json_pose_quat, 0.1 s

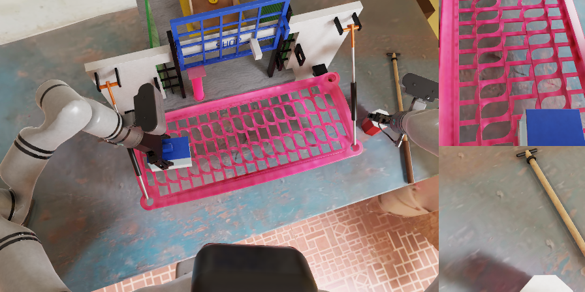R 478 -429 85, 37 -15 -92, -35 -94 1, 64. L 343 165 197, 4 -38 -92, -98 -18 4, 63. Camera 117 27 992, 29 1 -96, 3 -100 0
{"right": {"position": [0.478, -0.429, 0.085], "rotation": [0.039, 0.964, -0.176, 0.197], "gripper": 0.064}, "left": {"position": [0.343, 0.165, 0.197], "rotation": [0.139, 0.757, -0.623, 0.138], "gripper": 0.063}}

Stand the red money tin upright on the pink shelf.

{"right": {"position": [0.485, -0.425, 0.074], "rotation": [0.032, 0.963, -0.179, 0.197]}, "left": {"position": [0.343, 0.165, 0.198], "rotation": [0.138, 0.757, -0.623, 0.138], "gripper": 0.064}}
